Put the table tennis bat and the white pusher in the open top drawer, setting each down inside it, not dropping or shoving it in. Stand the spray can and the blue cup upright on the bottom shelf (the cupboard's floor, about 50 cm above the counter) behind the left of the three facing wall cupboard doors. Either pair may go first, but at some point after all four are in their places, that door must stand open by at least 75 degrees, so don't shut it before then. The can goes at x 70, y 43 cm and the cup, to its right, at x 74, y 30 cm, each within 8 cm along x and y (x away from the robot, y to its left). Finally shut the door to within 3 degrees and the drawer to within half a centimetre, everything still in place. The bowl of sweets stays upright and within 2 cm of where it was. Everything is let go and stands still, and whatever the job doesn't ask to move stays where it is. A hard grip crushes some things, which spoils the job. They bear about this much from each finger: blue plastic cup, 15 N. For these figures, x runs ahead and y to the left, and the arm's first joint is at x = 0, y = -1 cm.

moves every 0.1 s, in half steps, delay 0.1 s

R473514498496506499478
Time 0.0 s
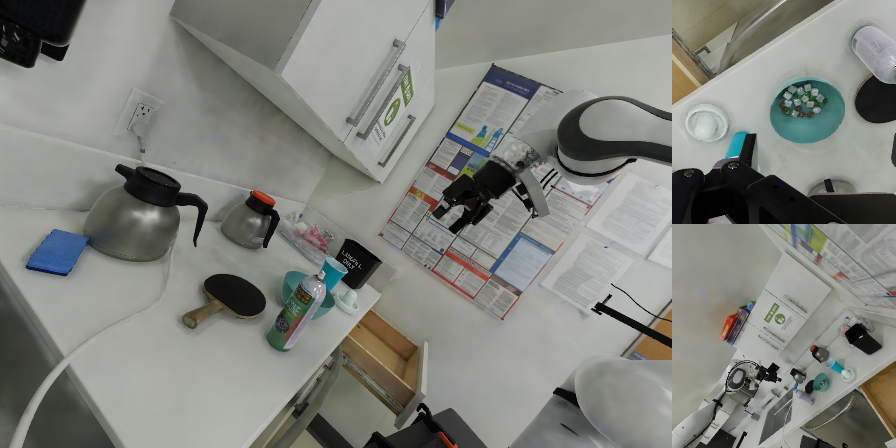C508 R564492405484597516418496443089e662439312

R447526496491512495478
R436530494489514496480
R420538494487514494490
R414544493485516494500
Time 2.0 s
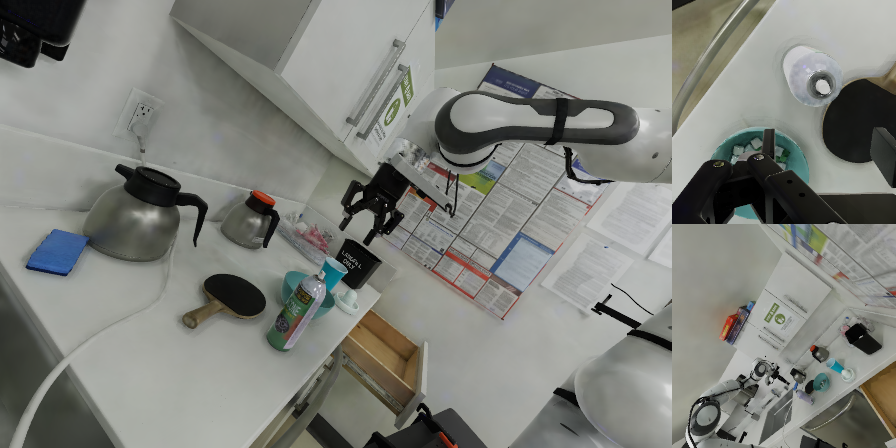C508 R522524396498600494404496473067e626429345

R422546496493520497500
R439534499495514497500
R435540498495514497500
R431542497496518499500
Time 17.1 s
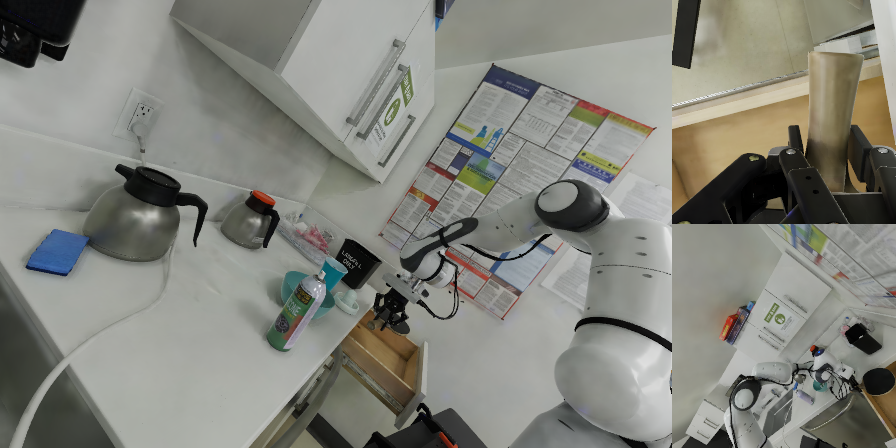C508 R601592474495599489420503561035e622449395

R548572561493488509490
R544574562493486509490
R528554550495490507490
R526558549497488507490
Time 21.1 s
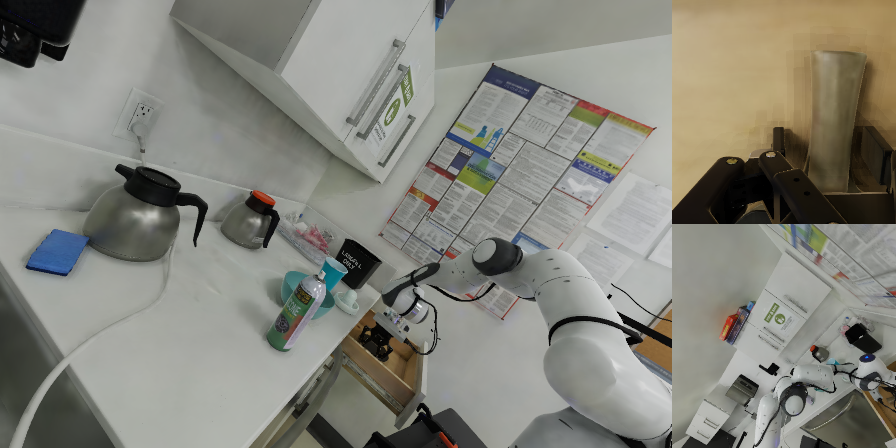C508 R617635494490598481411500546055e629487422

R505500495
R505500495
R503500495
R511482490498498498500
R516464485495500497500
R516430487497502494500
R511396490497504494500
R499358482495512495500
R493330467493518495500
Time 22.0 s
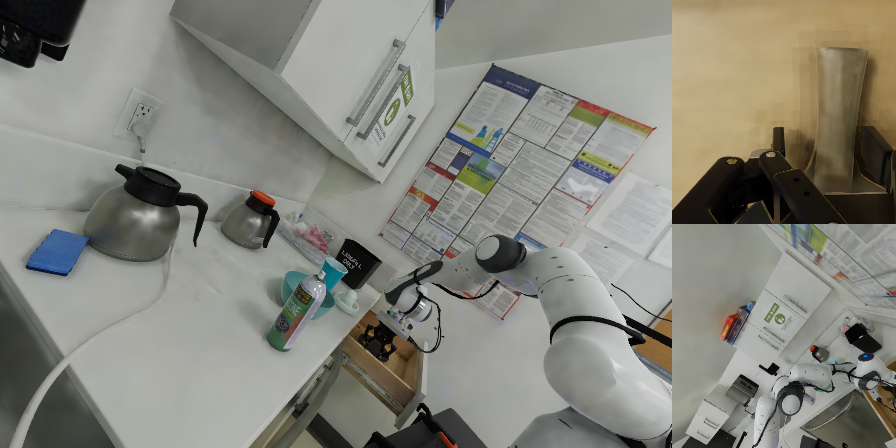C508 R620630494492598482412501547055e629483420

R490362463493516495523
R480358451493520495523
R469356442493526497521
R449346443495532495512
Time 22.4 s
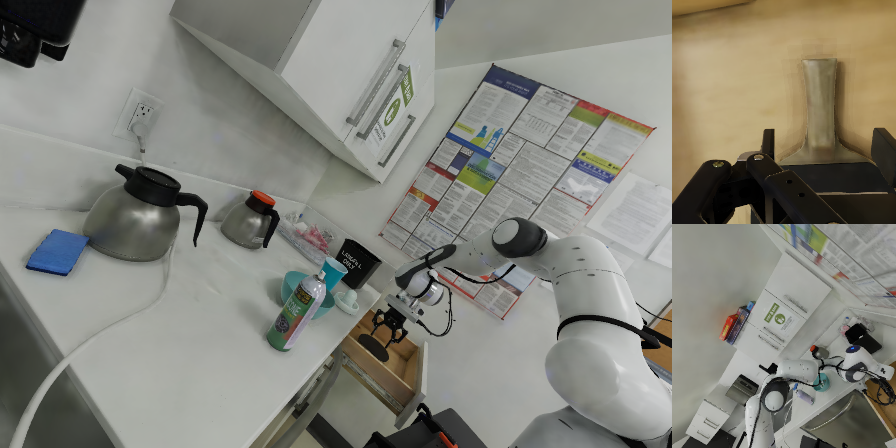C508 R619611493493598483417504555072e627469414

R431334446495536495500
R442370454495526497500
R431374460497526496500
R426376467499530494500
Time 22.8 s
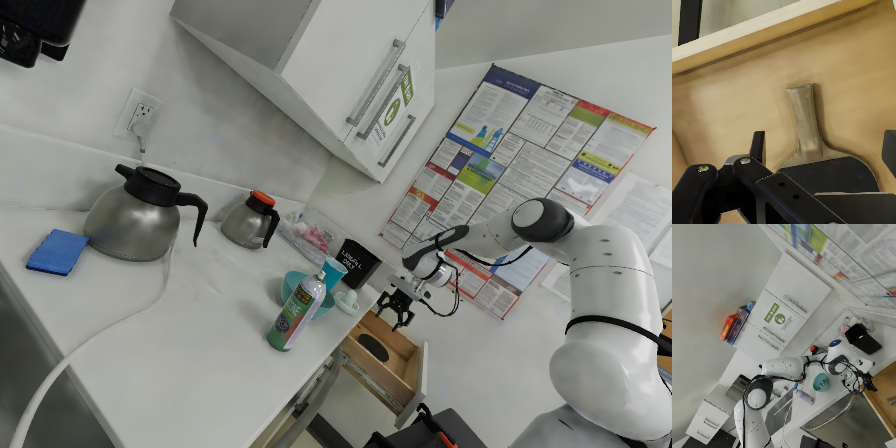C508 R609591488494599484427507568079e623456403

R410372472501536494500
R395364474503540493500
R386370473505544493500
R383380474507548493500
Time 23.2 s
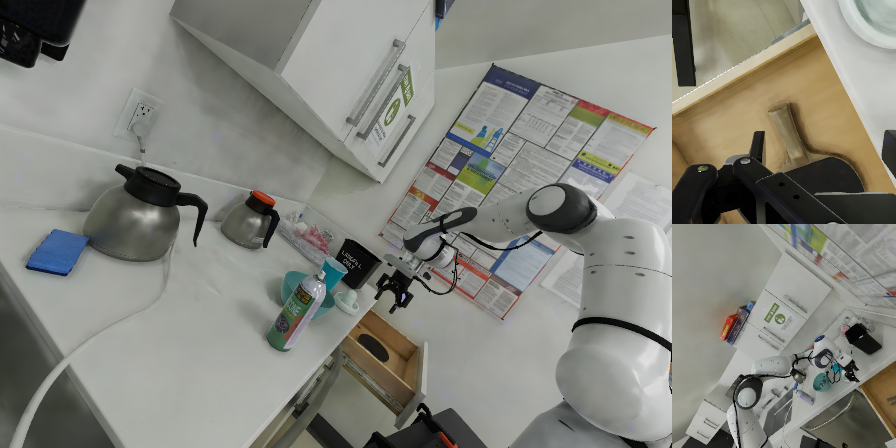C508 R594575488495599489443506582079e619449395

R391410479509548493500
R400438483511548492500
R431464487507536495500
R442498493507534495500
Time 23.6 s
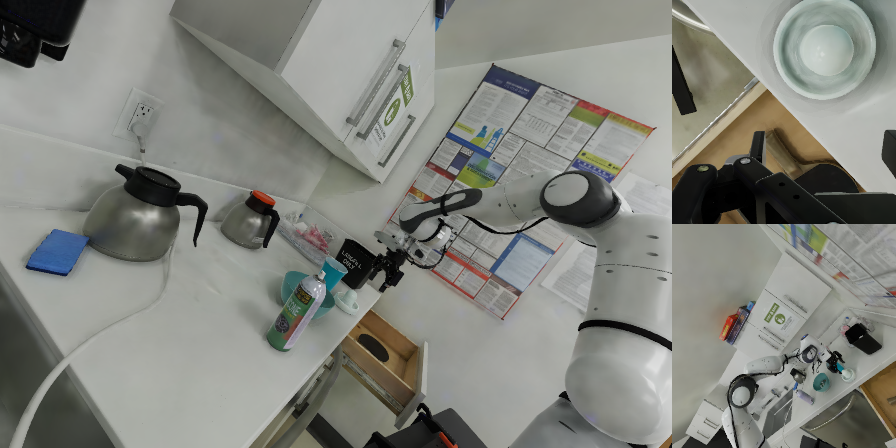C508 R579565486496600495462503592079e616445389

R455518497507532493500
R460528500507532493500
R466526503505522495500
R472526502502516498500
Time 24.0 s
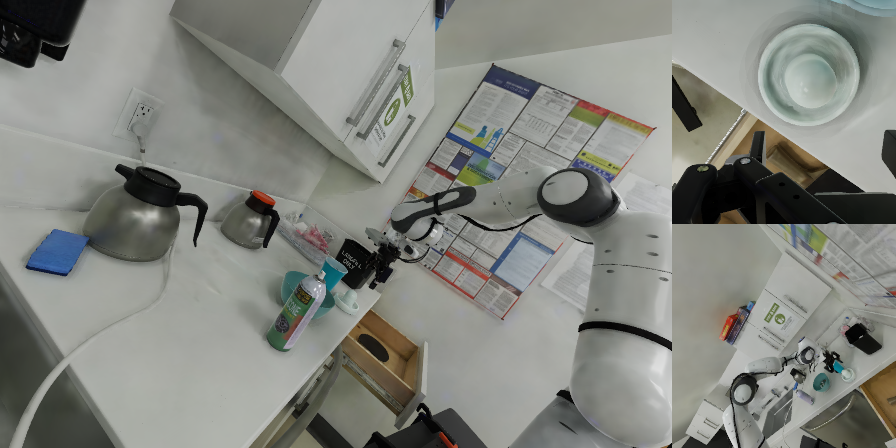C508 R572568485499600500479500598079e612446388

R478522503500510498500
R483518505500508498500
R483514505
R481510507500504500500
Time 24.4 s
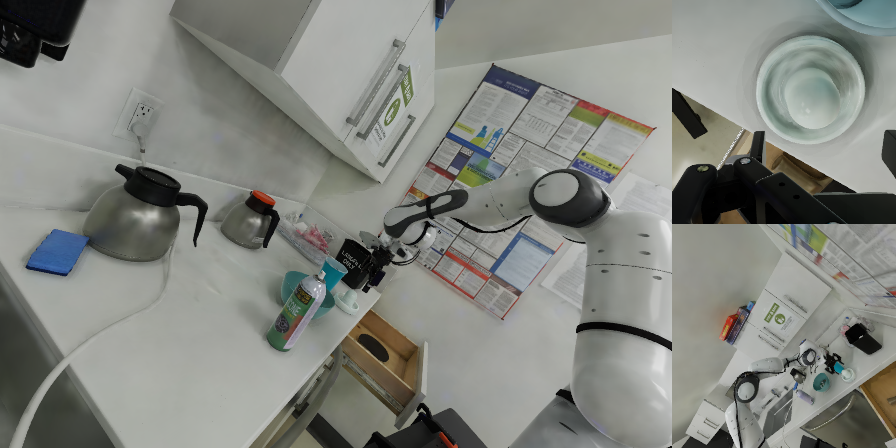C508 R570573484500600500484500599079e610448389

R481508507
R481508507500504500500
R479508507
R479504507
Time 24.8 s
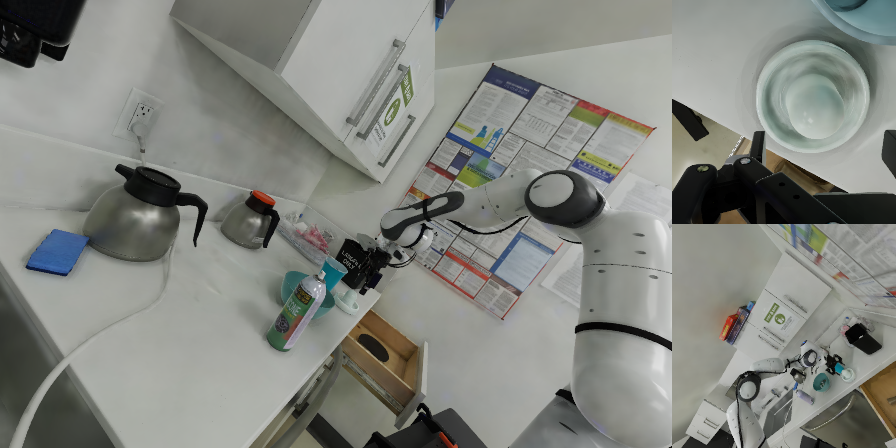C508 R569576484501600500486500599079e608449390

R481498509
R483494509
R485490510
R487492508
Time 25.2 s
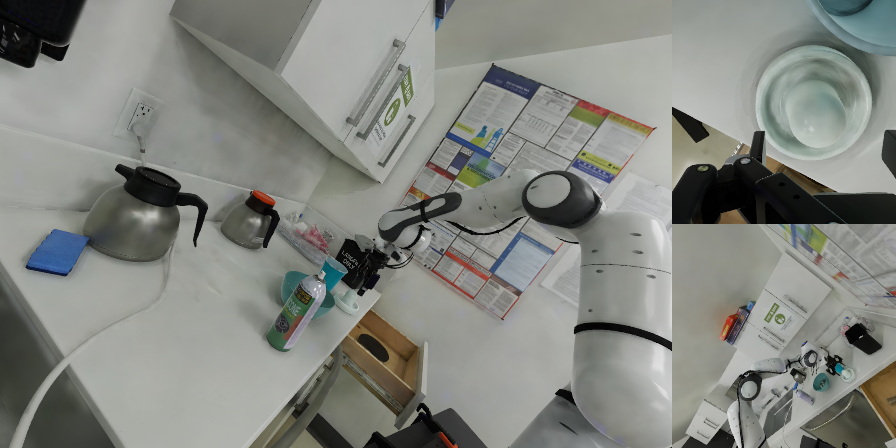C508 R568576484501600500486500599079e608450390

R490494504
R496498499
R499500496
R499500494
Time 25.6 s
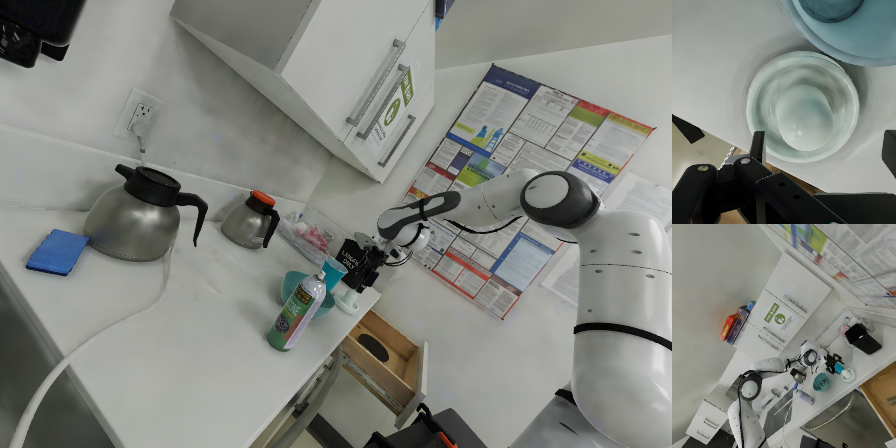C508 R567576486501600501486499599079e607450391

R499500496
hold
hold
hold
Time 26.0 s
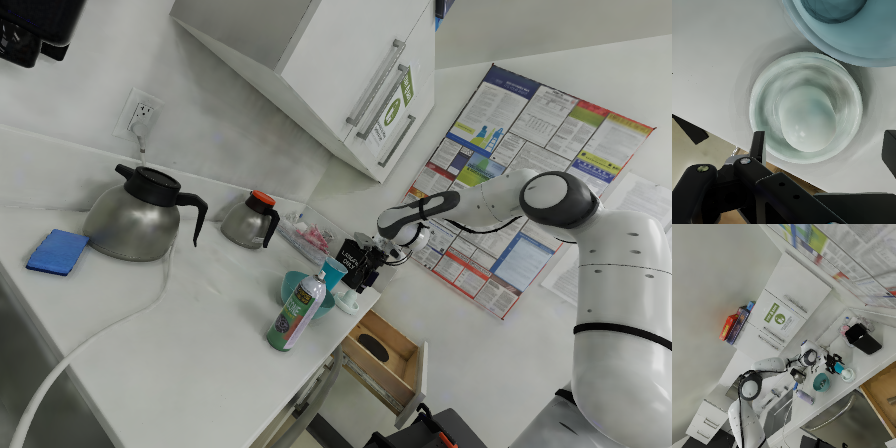C508 R567576485501600500487500599079e607450391

hold
R499522494500500502500
R498542488501500504500
R500560490
R503568493503496504500
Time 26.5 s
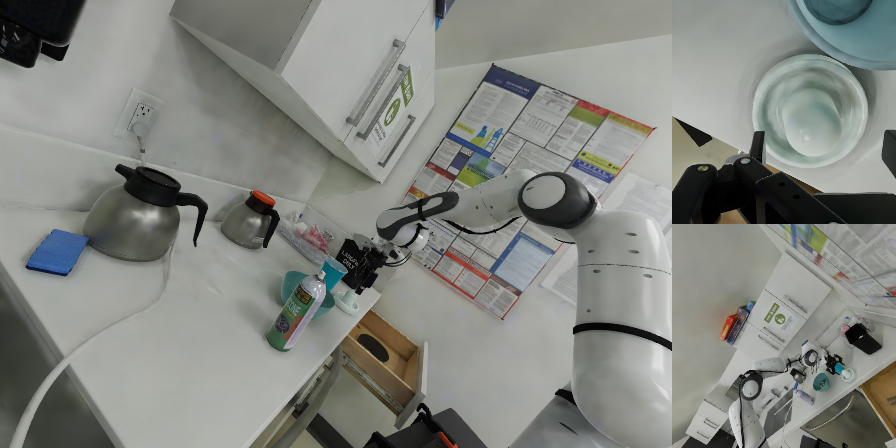C508 R567579484500600498488502599079e606452392

R503558495
R504542497504498499500
R502522500
R498508500
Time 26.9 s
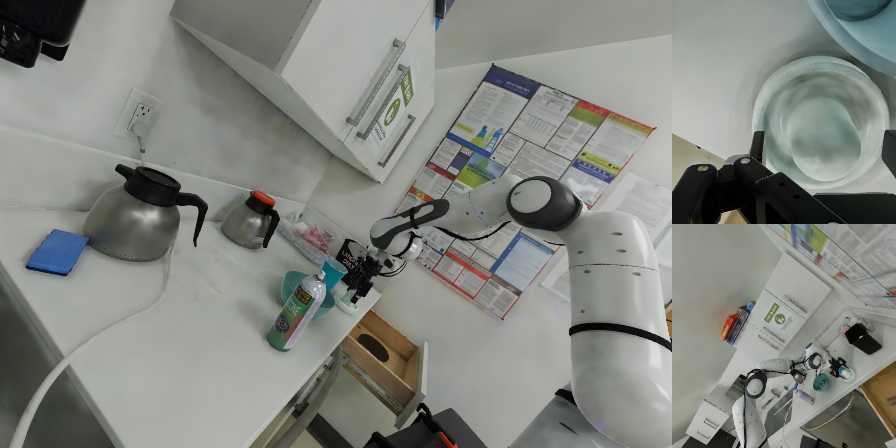C508 R567586484501600498487502599079e604454394

hold
hold
R498500502505500503460
R498500502505500503460
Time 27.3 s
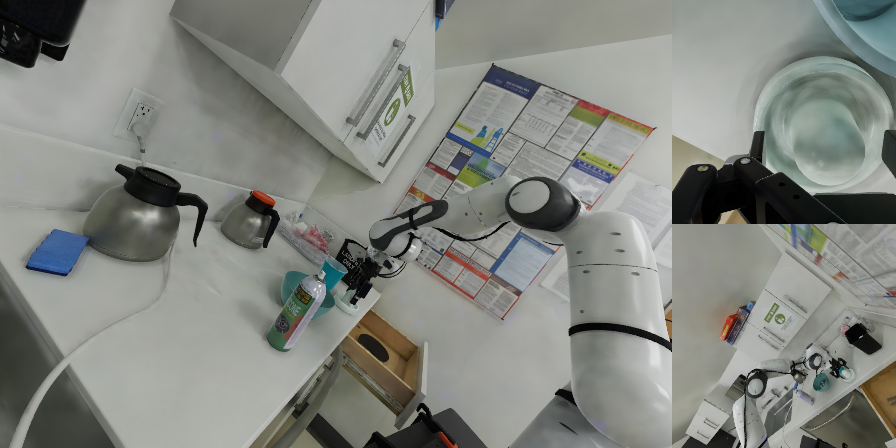C508 R567587483501600498487502599078e604455394

R500500500504500501460
R501502496502500502460
R503502493500500500460
R503500495500500500460
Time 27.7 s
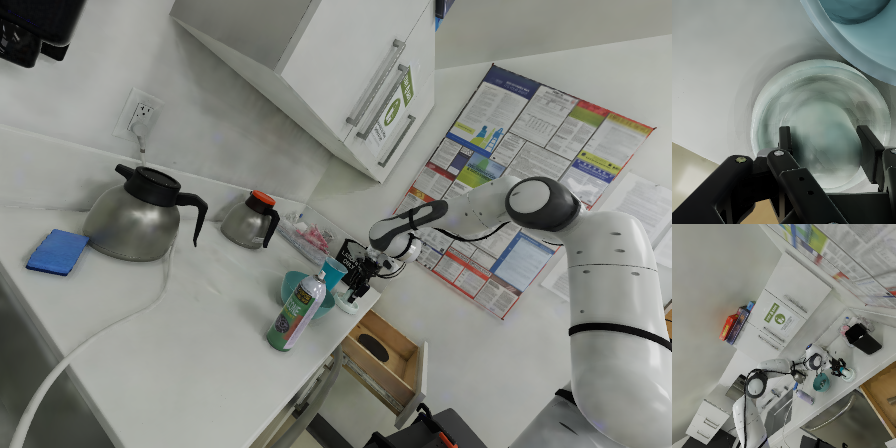C508 R567587484500600500487500599047e604455394

R503500495500500500460
R503500495500500500460
R503500495
R503500495
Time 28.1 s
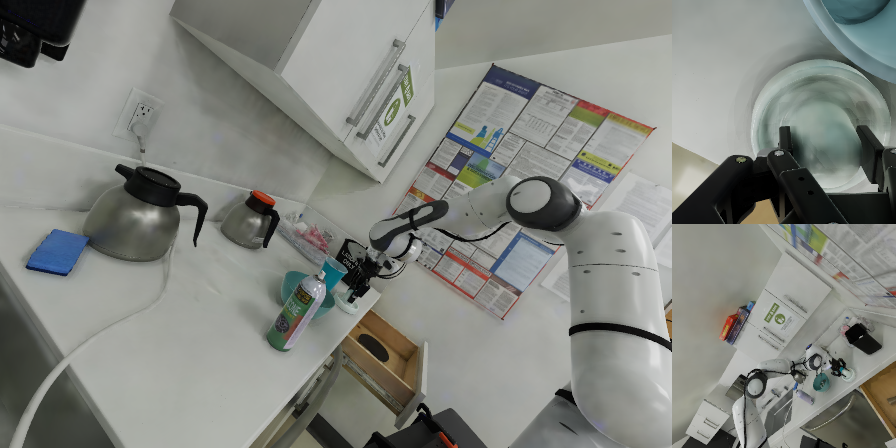C508 R567587484500600500487500599047e604454394

R503500495
R503500495
R513478492
R522454488498496498490
